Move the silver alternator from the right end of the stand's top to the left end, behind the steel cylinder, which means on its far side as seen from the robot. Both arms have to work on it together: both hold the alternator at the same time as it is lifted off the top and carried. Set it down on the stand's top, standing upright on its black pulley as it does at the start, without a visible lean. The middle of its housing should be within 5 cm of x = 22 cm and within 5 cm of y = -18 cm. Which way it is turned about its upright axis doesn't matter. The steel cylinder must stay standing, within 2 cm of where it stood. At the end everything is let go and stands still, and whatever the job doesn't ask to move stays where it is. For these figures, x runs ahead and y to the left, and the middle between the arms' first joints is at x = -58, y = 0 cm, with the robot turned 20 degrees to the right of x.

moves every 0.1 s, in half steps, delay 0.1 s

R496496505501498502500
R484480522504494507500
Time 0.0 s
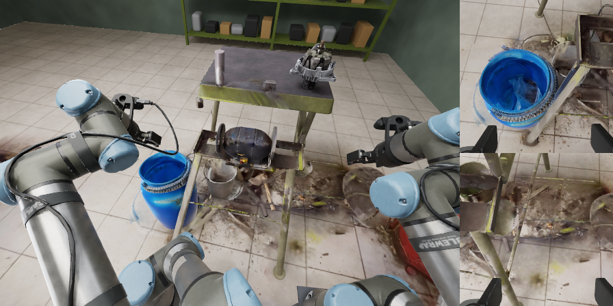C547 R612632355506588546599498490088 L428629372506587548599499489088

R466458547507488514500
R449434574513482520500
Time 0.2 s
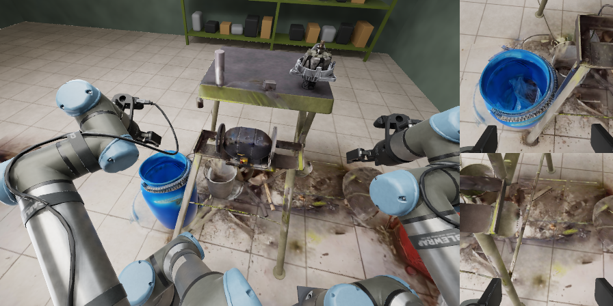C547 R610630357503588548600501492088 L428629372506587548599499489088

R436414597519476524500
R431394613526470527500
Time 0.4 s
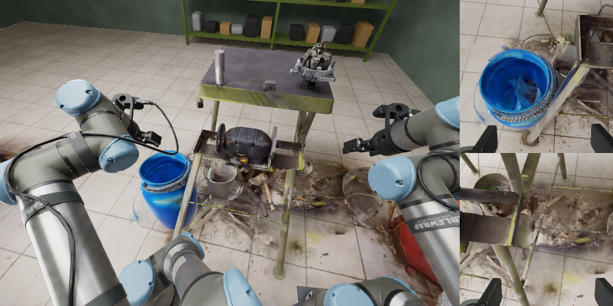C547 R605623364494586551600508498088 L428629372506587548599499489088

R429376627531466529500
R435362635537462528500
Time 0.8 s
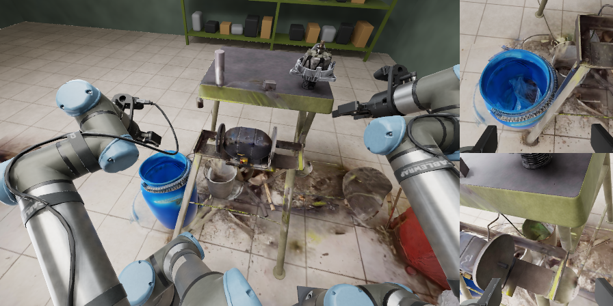C547 R593601387467571563595523523088 L428629372506587548599499489088

R470358620550456519500
R483364606552458513500
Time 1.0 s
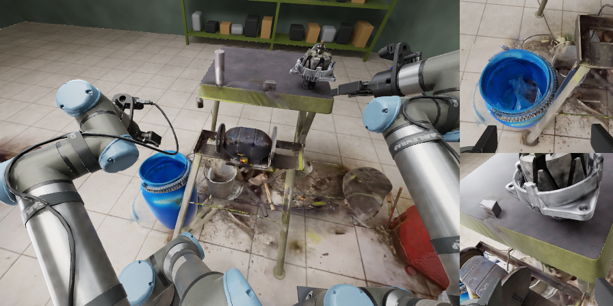C547 R589587399454558567588525540088 L428629372506587548599499489088

R496380588552462509500
R505398570550466505500
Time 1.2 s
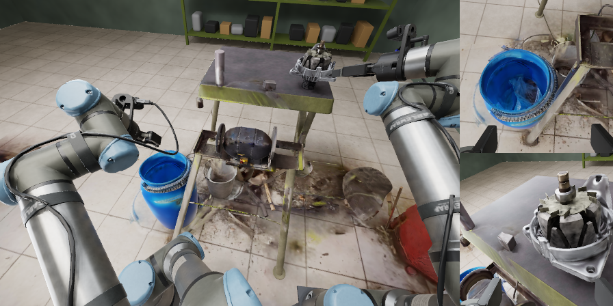C547 R588575408443544569581520555088 L428629372506587548599499489088

R512418553545470504500
R513436538538474500500
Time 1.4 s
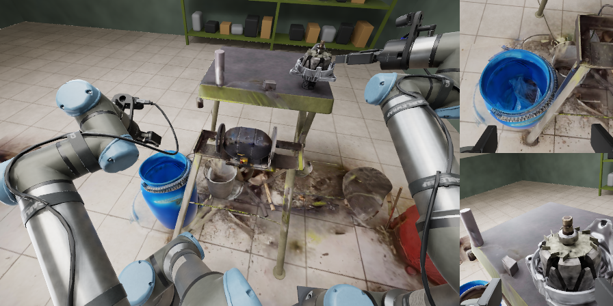C547 R588566414435532568575512566088 L428629372506587548599499489088

R513456525529480499500
R509476513518488500500
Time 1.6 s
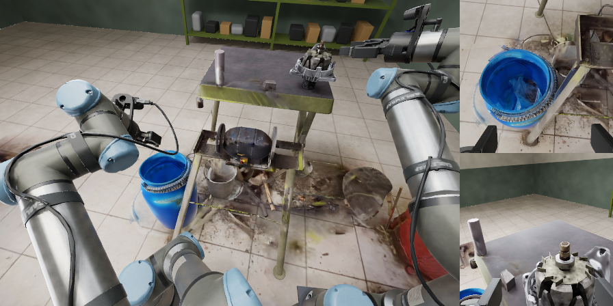C547 R589561418429524566569504572088 L428629372506587548599499489088

R505490504507496501500
hold
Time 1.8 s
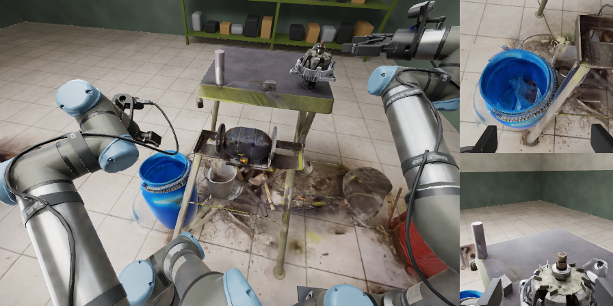C547 R590559419427521565566500575088 L428629372506587548599499489088

hold
hold
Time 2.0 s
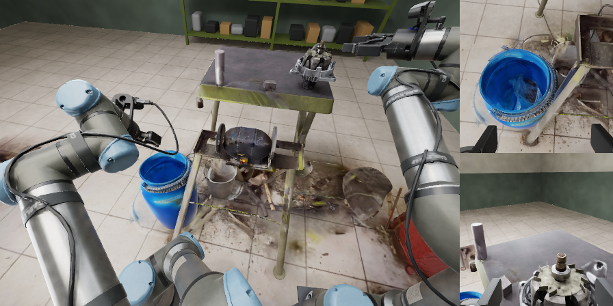C547 R590558419427521565567500575088 L428629372506587548599499489088

hold
L502494504
L506478515503504501500
L513454534505506502500
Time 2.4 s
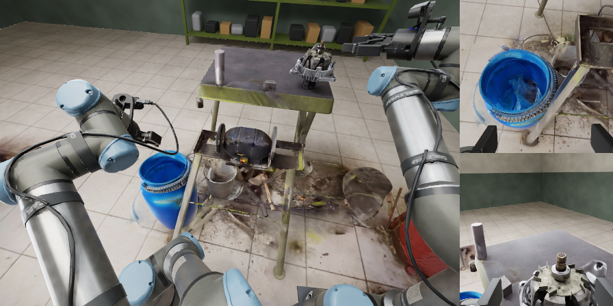C547 R590558419427521565567500575088 L428629373506587548599499489088

L522428554508510503500
L534406570510514502500
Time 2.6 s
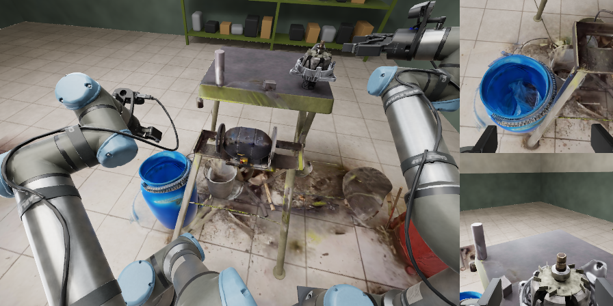C547 R590558419427521565567500575088 L429624376507586550599500487088

L547390586513518502500
L564378600514520502500
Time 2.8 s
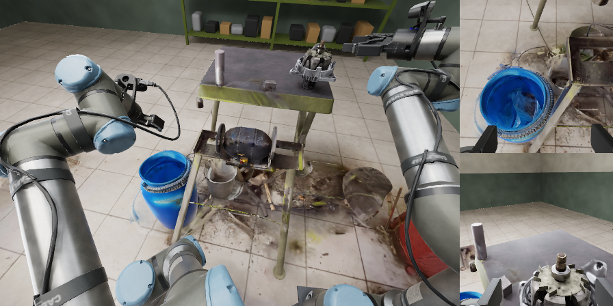C547 R590558419427521565567500575088 L433615383509585552598501482088

L584368612516522501500
L602364618517524498500
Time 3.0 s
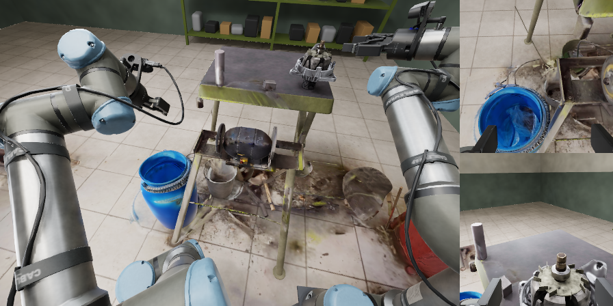C547 R590558419427521565567500575088 L439604392512582556597502476088

L626362624519526497500
L650366622520528494500
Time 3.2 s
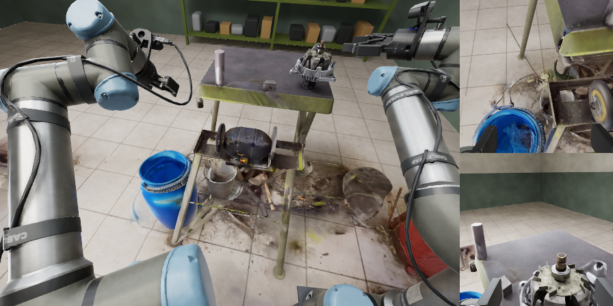C547 R590558419427521565567500575088 L448591403517579559595503469088

L673372615521528493500
L694382604520530492500
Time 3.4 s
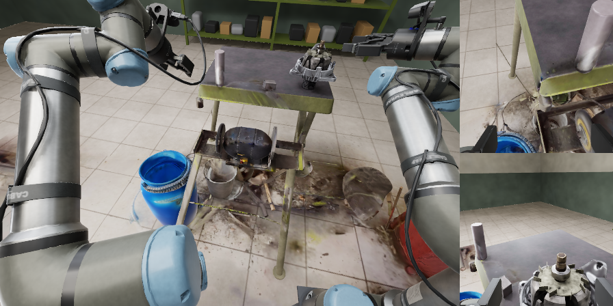C547 R590558419427521565567500575088 L462579414523575562592504461088

L714390589519530490500
L724402570519530488500
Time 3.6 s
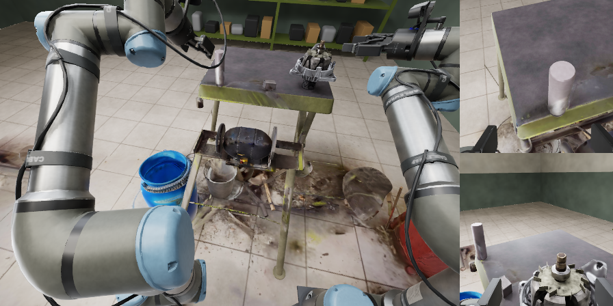C547 R590558419427521565567500575088 L480568423531570564588504452088

L731416548518530486500
L731430528515528485500
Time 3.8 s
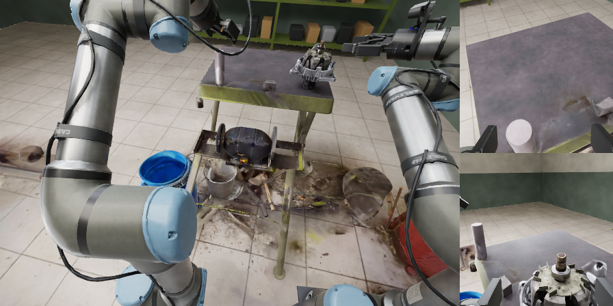C547 R590558419427521565567500575088 L501559429540565565583504445088

L727440507512528485500
L714452490510526485500
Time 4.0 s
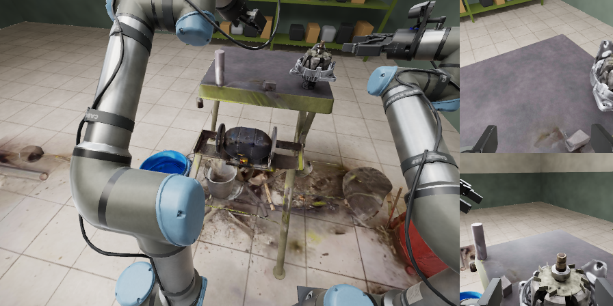C547 R590558419427521565567500575088 L522553431549560564578503437088

L691462477509524486500
L667472469507520487500
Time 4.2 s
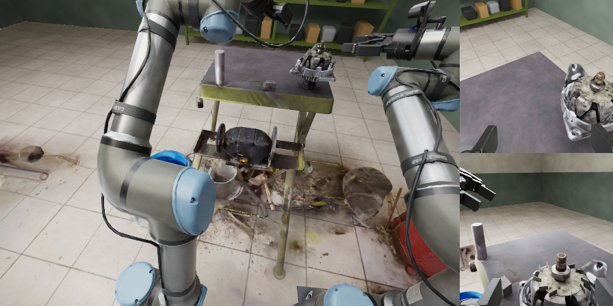C547 R590558419427521565567500575088 L541549430557555561573502431088

L634480468506516490500
L601490472504512491500
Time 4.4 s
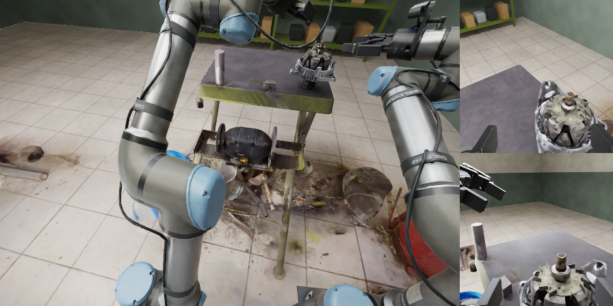C547 R590558419427521565567500575088 L556546427562552559568501427088

L560494482502508495500
L528498492
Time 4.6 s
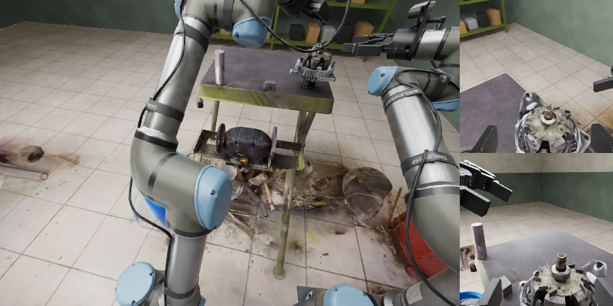C547 R590558419427521565567500575088 L564545425566549557566500425088

L508500498
hold
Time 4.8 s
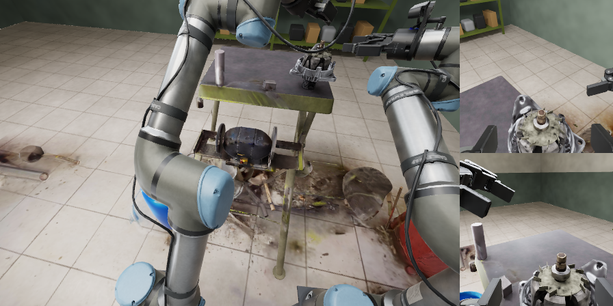C547 R590558419427521565567500575088 L566545424567549556565500424088

hold
hold
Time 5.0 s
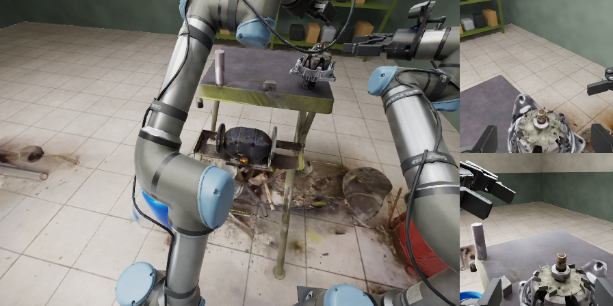C547 R590558419427521565567500575088 L566545424567549556565499424088

hold
hold
R497506511500502500460 L506508503504500498460
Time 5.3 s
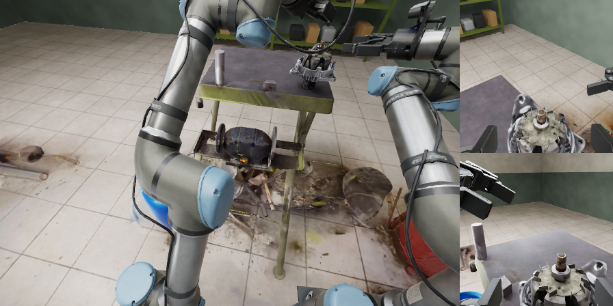C547 R590558419427521565567500575088 L566545424567549556565499424088

R492512520500506500460 L513516507504500498460
R490516528500508500460 L515524512504500495460
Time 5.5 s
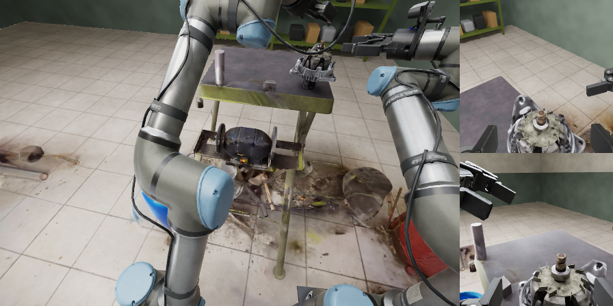C547 R590559419428521566567500574079 L567546425567548557565500424079

R490518528500510500473 L515522512503500496460
R494512519500506500488 L510520511501500497474
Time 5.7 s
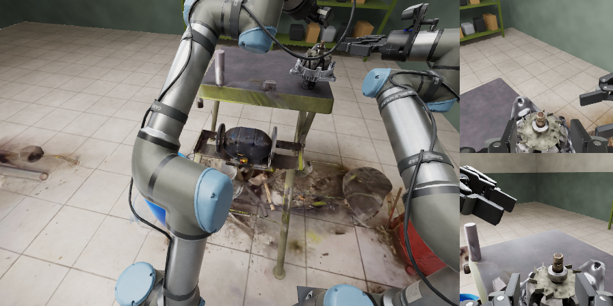C547 R589560422429521568569500572051 L568548426568546557565500424051

R493512517500506500500 L508514507502500499481
R494510514 L509516509504498498495
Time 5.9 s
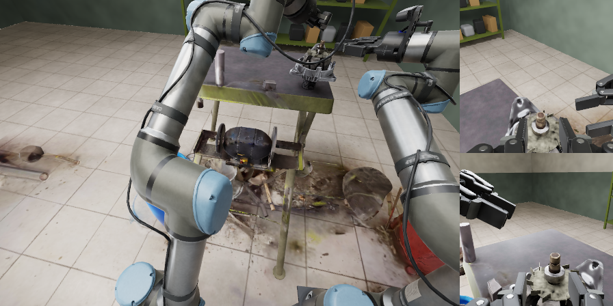C547 R588561423431521569571500571044 L569550426568546557565500424031

R492512520500506500500 L512520510
R493512517498506501500 L510516506503500496500
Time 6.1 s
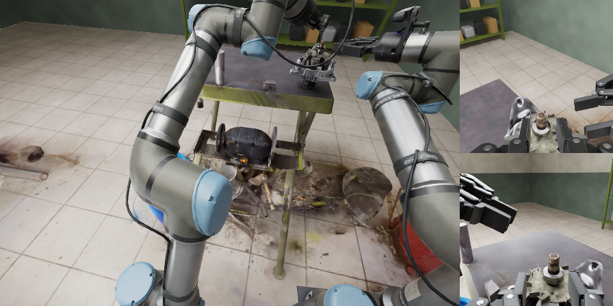C547 R588562425432520570572500570044 L570551427568545558565500424028

R491512518498506501500 L508514507
R492510515500504500500 L508514507
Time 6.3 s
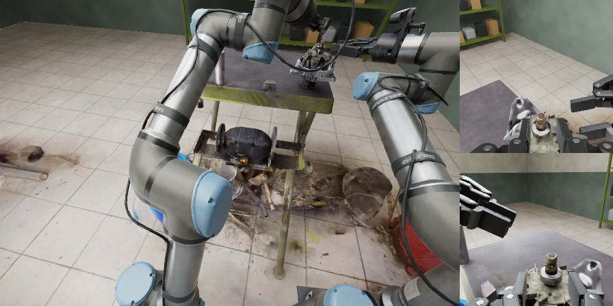C547 R587563426433521572573500568044 L571553428569544558565500424028

R495506512 L504510507502498499500
R497508511500504500500 L506514508
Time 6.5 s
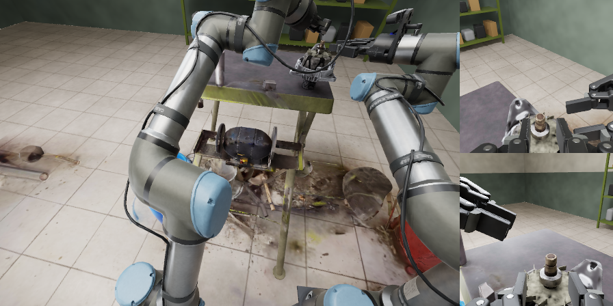C547 R586563427434520572574500567044 L572553428569543558565500424028

R497506511 L506514508
R494506510498504501500 L505508504501500497500
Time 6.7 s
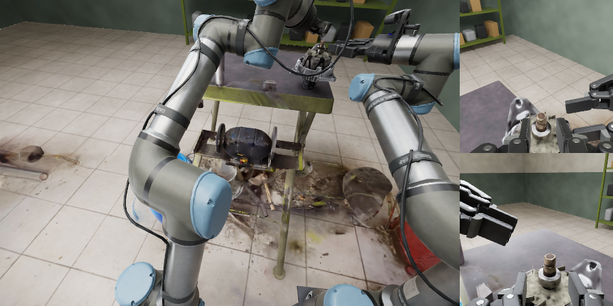C547 R586564428435520573575500567044 L573554429569542559565500424028

R495504507 L504512507
R496506509500504500500 L505514506
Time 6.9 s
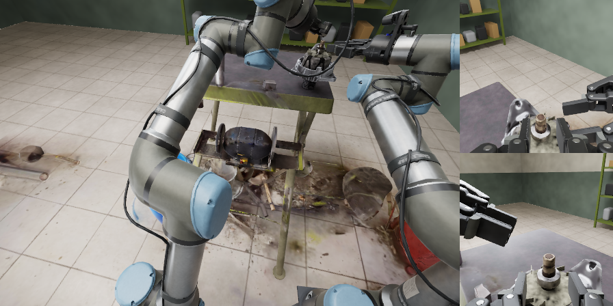C547 R585564429435521574575500566044 L573555429569542559565500424028

R497504508 L503506505
R496504509 L503508505
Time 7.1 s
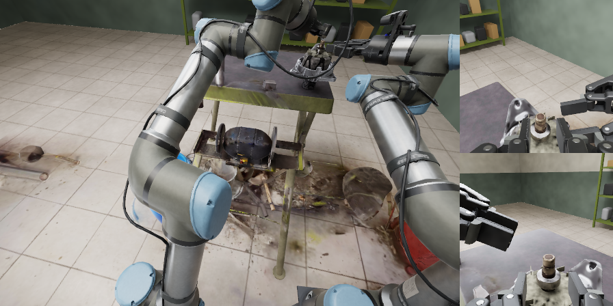C547 R585565430436521574576500565044 L573555429569541559565500424028

R496502505 L504512507500500500500
R497502506500502500500 L504512507
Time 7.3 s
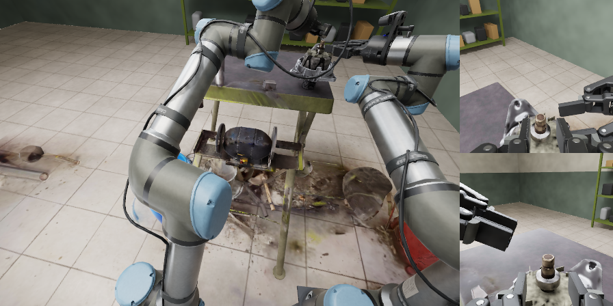C547 R585565430437521575576500565044 L574556429569541559565500424028

R498504505 L504510507
R498504505 L505508504502500499500
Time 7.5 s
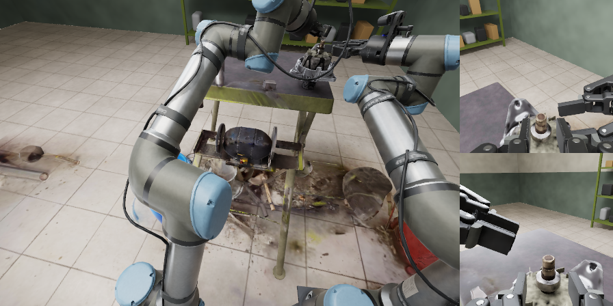C547 R584565431437520575577500564044 L574556430569541559565500424028

R497504504500502500500 L505510504
R497502506 L505510504
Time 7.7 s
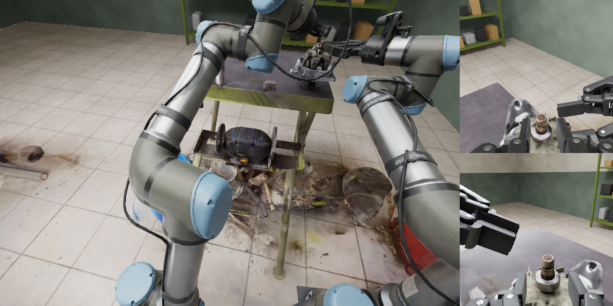C547 R584565431437520575577500564044 L574557430570540559565500424028

R497504506 L502504504
R498502505 L502504504
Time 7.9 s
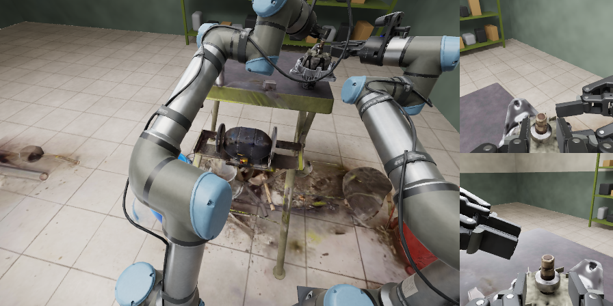C547 R584566431438521576577500563044 L575558430570540560565500424028

R498504505500502500500 L502506504
R498504505 L503510505
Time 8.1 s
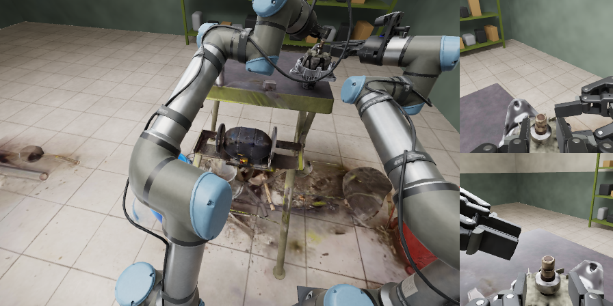C547 R584566432438520576577500563044 L575557430570540560565500424028

R497504506 L505512504499500498500
L503510505
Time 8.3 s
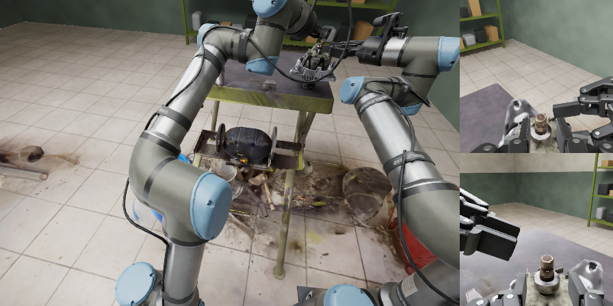C547 R583566432439520576578500563044 L575558430570540560565500424028

L502508504
hold
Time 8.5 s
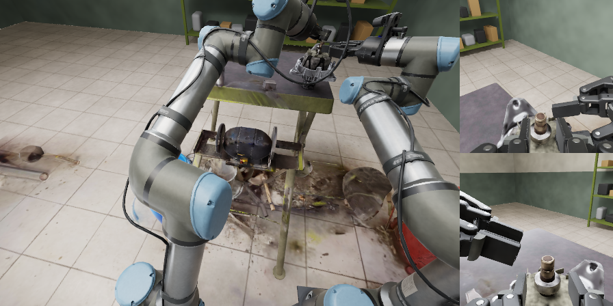C547 R583566432439520576578500563044 L575559431570539559565500424028

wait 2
R496502509 L504502507
R488506515 L508504511
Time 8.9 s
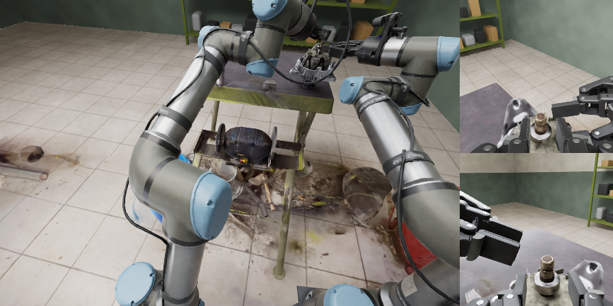C547 R583566433439520576578500563044 L575559431570539559565500424028

R490504515 L507506510
R489504513 L508508507
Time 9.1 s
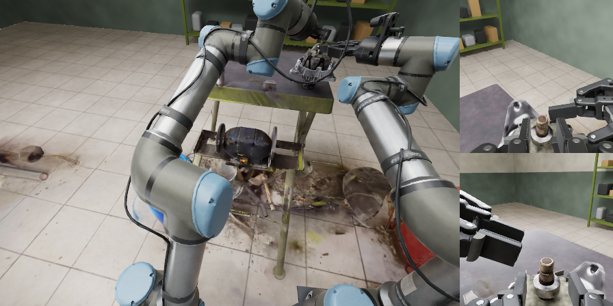C547 R582567434439520576578500563044 L576558432570539560565500424028

R491504514 L508508507
R489506513 L510504506
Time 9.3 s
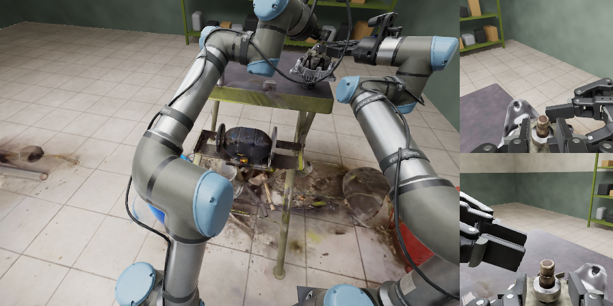C547 R581567435439520576578500563044 L576559432570539560565500424028

R492506511 L509508509
R492506511 L512508510
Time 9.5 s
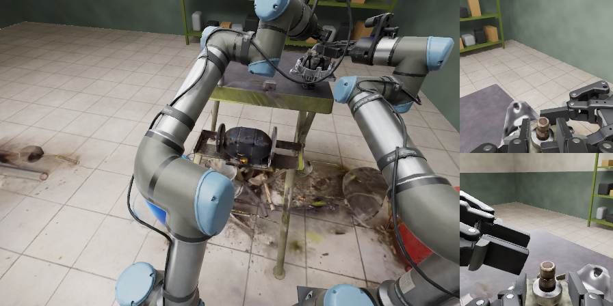C547 R580567436439520576578500563044 L577559433570539560565500424028

R495504507 L509508509
R496502505 L510508506
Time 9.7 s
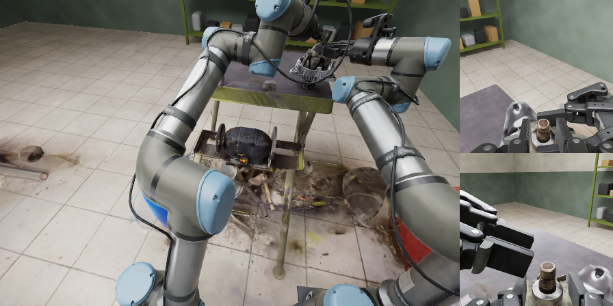C547 R580568437439520576578500563044 L578560434570539560565500424028

R497502504 L508508507
R497502504 L511508508
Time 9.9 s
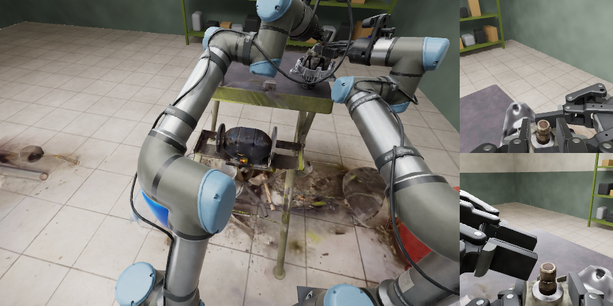C547 R579568438439520576578500563044 L578560434570539559565500424028

L511506508
L511508508
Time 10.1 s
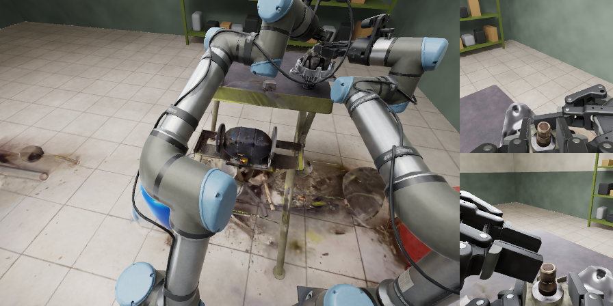C547 R579568438439520576578500563044 L579561435570539560565500424028

L509508509
L507508505
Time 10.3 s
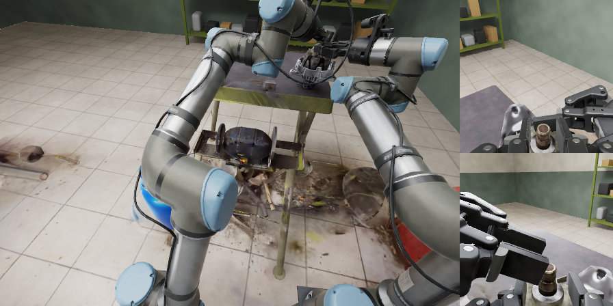C547 R579568438439520576578500563044 L580561435570539560565500424028

R500500500500502500460 L506506503
R500500500500502500460 L506506503
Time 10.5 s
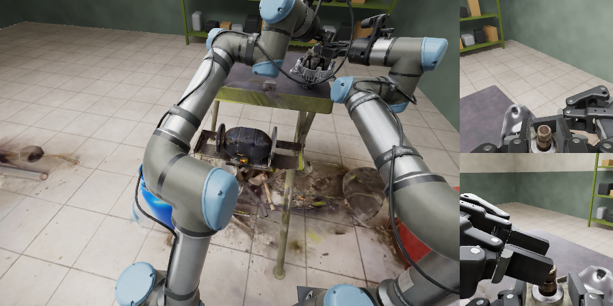C547 R579568438439520576578500563043 L580561436570539560565500424028

R499500498499500498460 L505506506
R501500497499500498470 L505506506
